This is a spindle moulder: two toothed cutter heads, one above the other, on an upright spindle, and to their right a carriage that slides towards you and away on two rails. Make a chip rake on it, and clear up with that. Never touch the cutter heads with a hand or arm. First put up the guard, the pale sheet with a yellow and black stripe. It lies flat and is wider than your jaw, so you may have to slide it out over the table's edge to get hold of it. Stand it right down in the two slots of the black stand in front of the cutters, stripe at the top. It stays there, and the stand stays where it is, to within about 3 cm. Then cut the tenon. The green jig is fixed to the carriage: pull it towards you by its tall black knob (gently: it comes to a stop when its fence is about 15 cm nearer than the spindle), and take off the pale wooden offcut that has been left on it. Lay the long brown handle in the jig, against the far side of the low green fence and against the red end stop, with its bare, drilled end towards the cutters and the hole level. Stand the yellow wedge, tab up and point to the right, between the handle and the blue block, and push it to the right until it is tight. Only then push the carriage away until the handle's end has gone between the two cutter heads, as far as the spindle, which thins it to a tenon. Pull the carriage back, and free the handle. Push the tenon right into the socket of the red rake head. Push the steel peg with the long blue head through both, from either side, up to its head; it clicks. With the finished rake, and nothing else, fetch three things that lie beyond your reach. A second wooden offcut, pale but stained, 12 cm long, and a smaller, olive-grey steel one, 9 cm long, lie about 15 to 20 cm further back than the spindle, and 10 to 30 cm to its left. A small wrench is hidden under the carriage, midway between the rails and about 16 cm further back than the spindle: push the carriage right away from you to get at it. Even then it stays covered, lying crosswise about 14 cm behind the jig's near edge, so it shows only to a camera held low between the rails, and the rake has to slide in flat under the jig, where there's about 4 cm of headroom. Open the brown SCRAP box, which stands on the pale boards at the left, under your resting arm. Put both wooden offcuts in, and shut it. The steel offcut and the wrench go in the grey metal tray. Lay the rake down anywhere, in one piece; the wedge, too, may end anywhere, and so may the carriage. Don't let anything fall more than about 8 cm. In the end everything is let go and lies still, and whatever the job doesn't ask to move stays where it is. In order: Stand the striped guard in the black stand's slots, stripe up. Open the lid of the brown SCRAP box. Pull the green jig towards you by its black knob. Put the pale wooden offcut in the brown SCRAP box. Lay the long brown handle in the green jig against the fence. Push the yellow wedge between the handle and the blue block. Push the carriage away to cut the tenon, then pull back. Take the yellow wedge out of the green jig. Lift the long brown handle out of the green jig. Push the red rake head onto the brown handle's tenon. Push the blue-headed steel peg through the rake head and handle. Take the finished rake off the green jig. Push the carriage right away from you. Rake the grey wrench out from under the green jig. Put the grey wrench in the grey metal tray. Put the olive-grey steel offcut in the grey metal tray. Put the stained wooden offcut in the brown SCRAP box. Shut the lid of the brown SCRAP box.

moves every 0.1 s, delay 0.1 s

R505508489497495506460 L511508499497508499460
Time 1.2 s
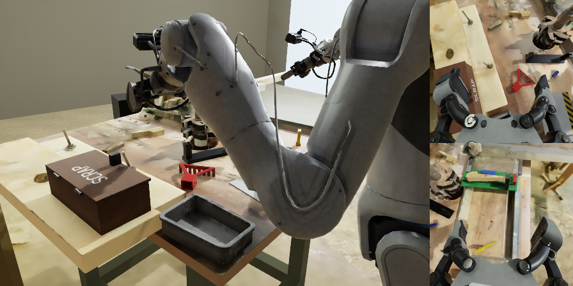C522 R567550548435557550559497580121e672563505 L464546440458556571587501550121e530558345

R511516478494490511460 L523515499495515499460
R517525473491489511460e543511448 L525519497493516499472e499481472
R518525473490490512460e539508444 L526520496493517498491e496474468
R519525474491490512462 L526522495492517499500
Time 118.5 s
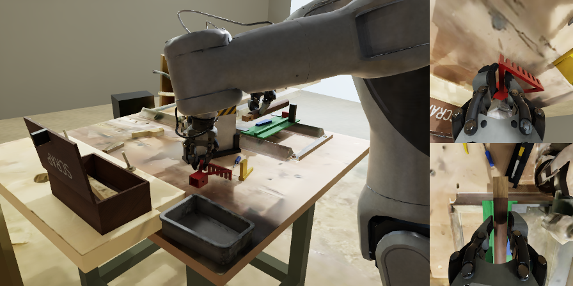C522 R536577515468587462424500565026e614473516 L491599451493600505600507498010e496519371

L501511499
L501504499
L500501501500500499515
L501501501500500499515
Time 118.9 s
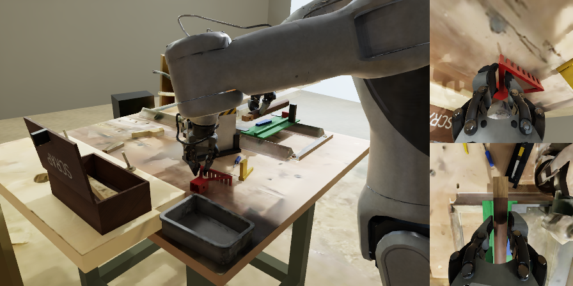C522 R536577515468587462424500565026e614473516 L490602451493600504600507499012e496520372

L501500501500500500511
hold
hold
hold
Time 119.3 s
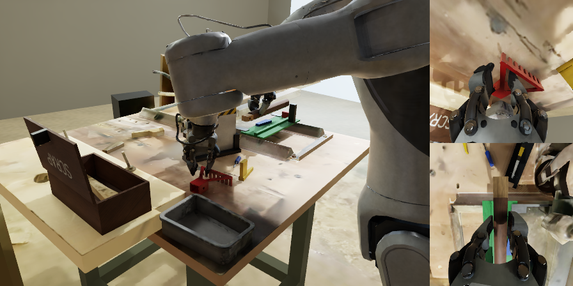C522 R536577515468587462424500565026e614473516 L491602451493600505600507499023e496519371

hold
L501483499500502500500
L500466498501503499500
L497472495503509499533e498480486
L497489489504514498533e500483481
L498499483503515497521
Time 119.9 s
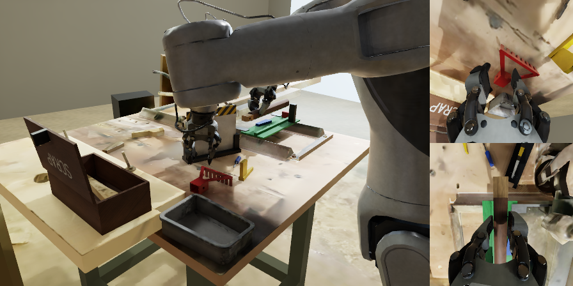C522 R536577515468587462424500565026e614473516 L491593449497600508599504485052e496515367

L498499484503515497500
L498498485503515497500
L498499485503515497500
L498500486503514498500
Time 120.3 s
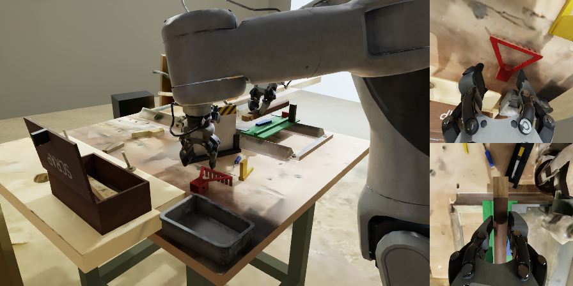C522 R536577515468587462424500565026e614473516 L491592443504599513593501462056e497512359

L499500487503511498500
L500500489502509498500
L499501493501505499500
L500500495501504499500
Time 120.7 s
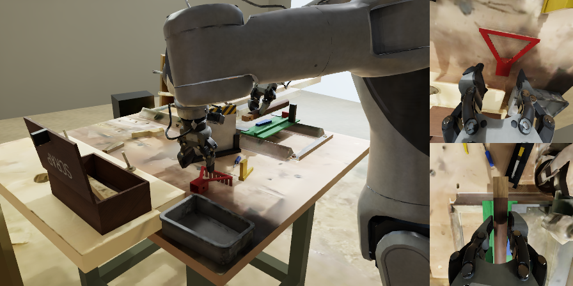C522 R536577515468587462424500565026e614473516 L491592439508598515587501450056e498511354

L500500494501506498500
L499500493501506499500
L498500493501506499500
L499500494501506499500
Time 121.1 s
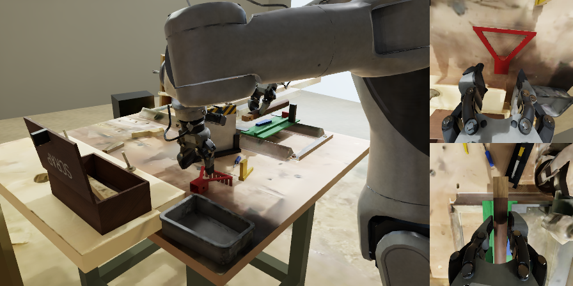C522 R536577515468587462424500565026e614473516 L491592437512598516581500442056e499511353

L499500497
L499500498
hold
hold
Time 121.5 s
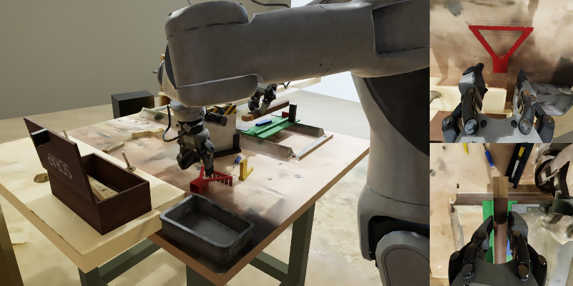C522 R536577515468587462424500565026e614473516 L491592436512598516580500440056e499511351

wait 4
L497508497502502498500
L494517495504504497500
L494521493502502498500
L497520496
L499518499
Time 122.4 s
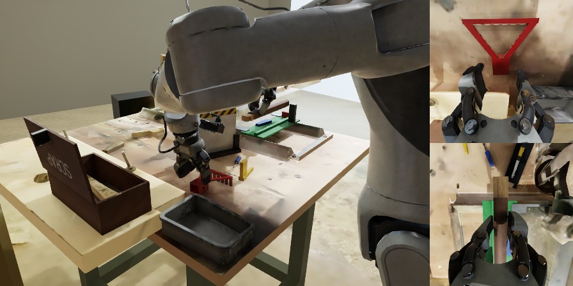C522 R536577515468587462424500565026e614473516 L489599435516597519577500437056e500513351

L501518500
L501512500500500500460
L501505500499500500460
L501501500500500500460
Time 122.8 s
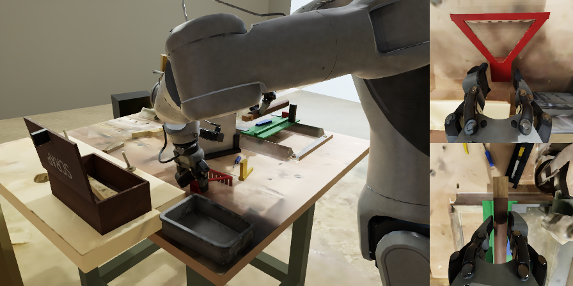C522 R536577515468587462424500565026e614473516 L489603435516597519577500437035e499515351

L501500500500500500465
L500500500500500500465
L500500500500500500465
L500480500
L500460500
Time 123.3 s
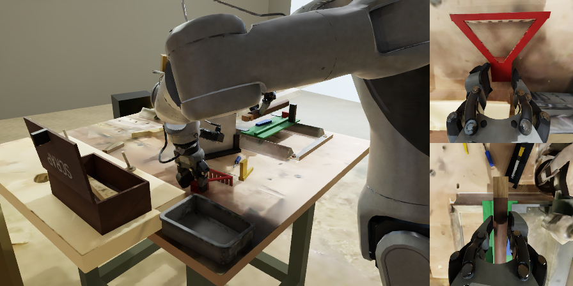C522 R536577515468587462424500565026e614473516 L490601434517597518577499437035e500514351

L497469503
L497489503
hold
hold
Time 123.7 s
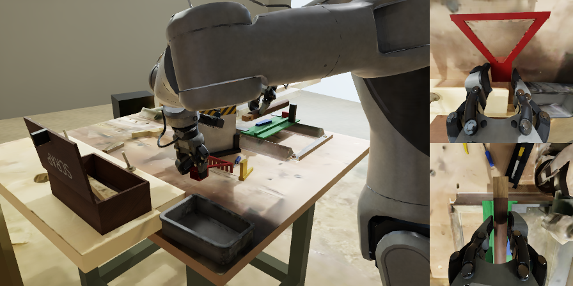C522 R536577515468587462424500565026e615472515 L489594435516597519577500437035e500511350

R503486502497503498490
R506471504495506496490
R505467508497507497490
R504477506495509495490
R506487501491511493490e502497499
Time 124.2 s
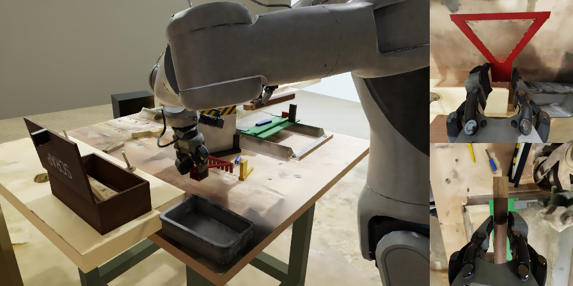C522 R539566515469585457432512573026e617468514 L489594435516597519577500437035e500511350

R506492502491512492490e505502505 L509489506500496493490
R505491502490513493490 L518478512501492487490
R502495501494507496490 L511483511502495492490
R503496501494507496490e509507511 L511483509501495492490
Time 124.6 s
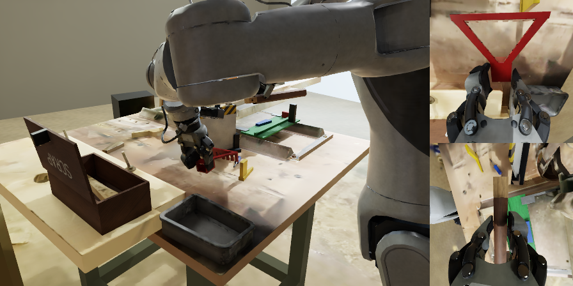C522 R541563516470582452446527580026e619468515 L494588437526594522581491442035e499510351

R504493499490511495490e510506511 L517477512501492487490
R502495501493508497490 L510483510501494491490
R502496501493508497490 L510484509501494491490
R504495500490511495490e513508512 L517478512501492487490
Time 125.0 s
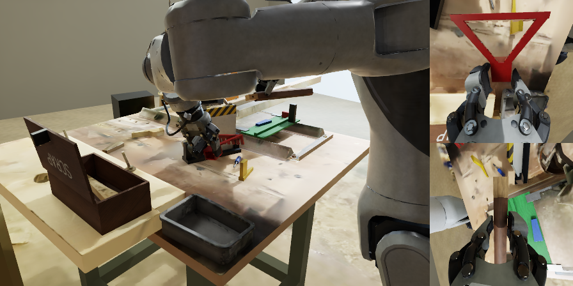C522 R542560514468578445458540581026e622470518 L500580441539589525584478450035e499509352

R504498502494507496490e516511515 L511484510501495492490
R502495500492508498490 L510485512501495491490
R503492499489511497490 L517479516501492486490
R504496500493507497490e516510513 L510486512501495492490
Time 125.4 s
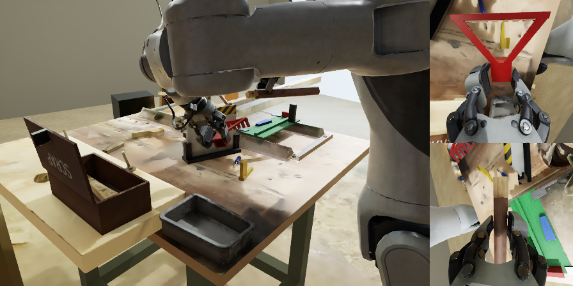C522 R543558514465572440472553580026e627473522 L507572446551580531583464458035e498508353

R504497501493508497490e520513515 L510487514501495492490
R503493497487512498490 L515481520501491487490
R504497499491508499490 L510487514501494491490
R504498499492507499490 L509488516502495491490
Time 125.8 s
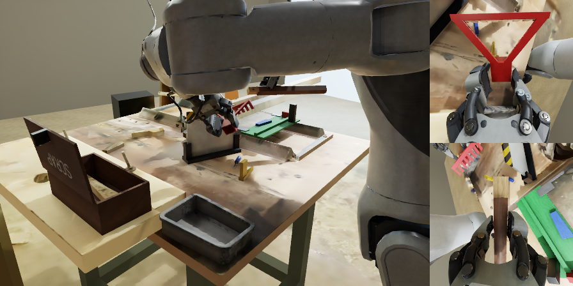C522 R545556514460566437483563576026e634476526 L511567452558573537581454464035e498508355

R504496498489510498490e519511510 L514484524502492487490
R505498500492507498490e517511509 L510489518501495491490
R504497499491508500490 L509491518501495491490
R503495498489511499490 L512487526501492487490
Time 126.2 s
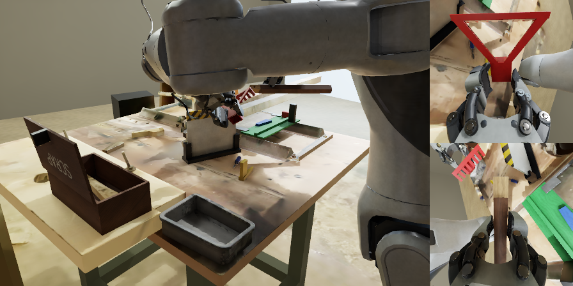C522 R546554514453558434493572569026e639479529 L515561460564563544576442471035e497509358

R504497499492508499490 L511491520501495491490
R503497500492508500490 L510492521501495491490
R503496499490510500490 L511488528501492487490
R505498499492508500490 L510491523501495490490
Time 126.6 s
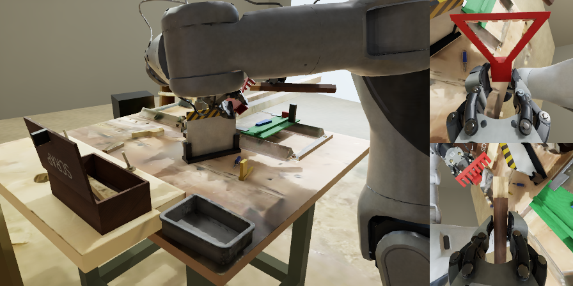C522 R547552513444549433502581559026e645481530 L520556470569551551568430477035e496511362

R504496499491508501490 L510492522501495491490
R503495499489510501490 L511489529501492488490
R504498500492508501490 L510492522501494490490e500513510
R504498499492508502490e519509503 L510492522501494490490e501514510
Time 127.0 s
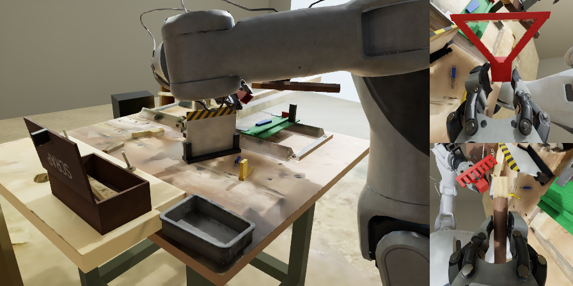C522 R548551513436540434506588548026e652483531 L525552479571540558559422481035e495513367

R503496499489511502490 L512489528501493487490
R503497498491508502490 L511491523501495490490
R504498498492508502490 L507494524501494490490
R504497498490511503490 L507492531501492487490
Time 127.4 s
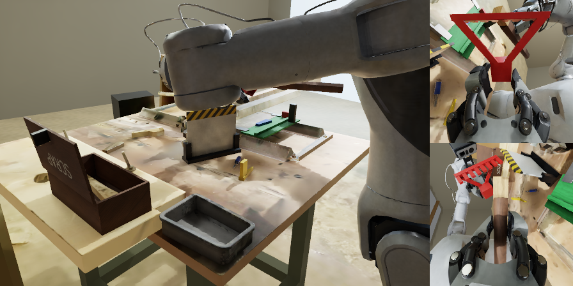C522 R549549512426530439508593535026e658486532 L528548489570528565548414485035e496518372

R505499498492508502490 L507495523500495490490
R504498498492507503490 L504497524501495490490
R503496499490510504490 L501496533501492488490
R504499499491508503490 L503499527500495490490
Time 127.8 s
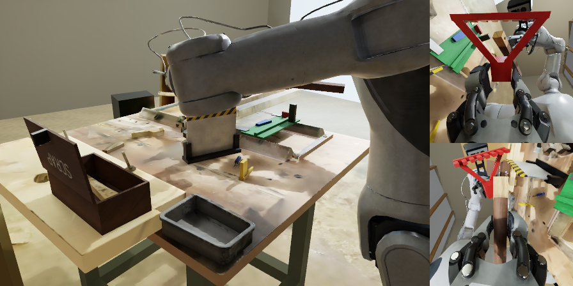C522 R550547512418518447508597522026e665490532 L530546501567515572534407488035e496522378

R504499498492508503490 L501500527501495490490e506518518
R503498498491510504490 L497500533501492488490e509522522
R504499497492508504490 L499501529501494489490
R504500497491508504490 L500501529501495491490
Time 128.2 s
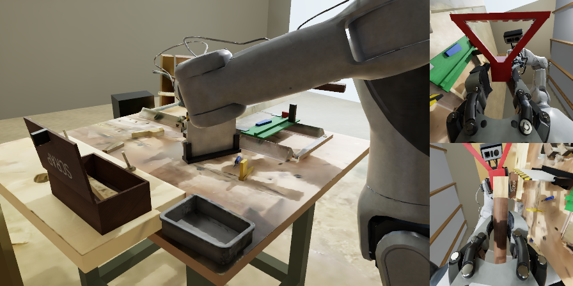C522 R551546511411508455504599510026e670493531 L530546513563505577521403489035e499528386

R504499498491509504490 L500500530501494491490
R505501497492508503490 L503500526501496492490
R503501498496504502490e509511499 L506502520500498495490
R502502498e506509499 L508501515
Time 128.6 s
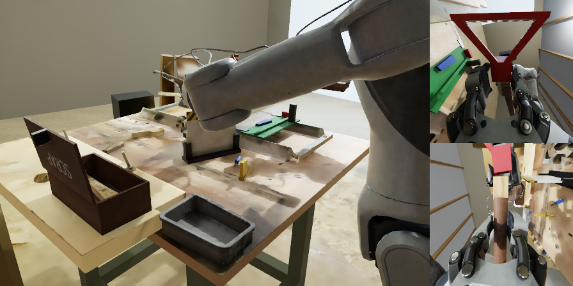C522 R552545511407499464499600501026e674497531 L531546523559498581512401489035e502532394

L509500512
L507501510
L505500508
L504500505
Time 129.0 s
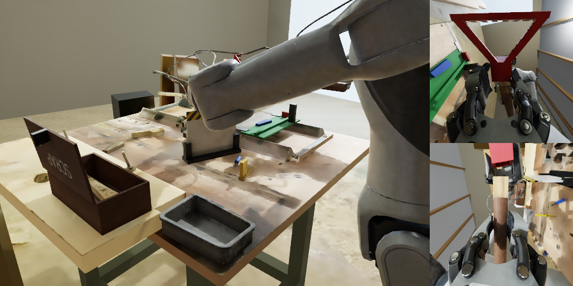C522 R552545511406499465499600500026e675498531 L534545527559498581511401489035e503533398

L504501502e502505500
L505501500e502506497
L506500499
L506500498
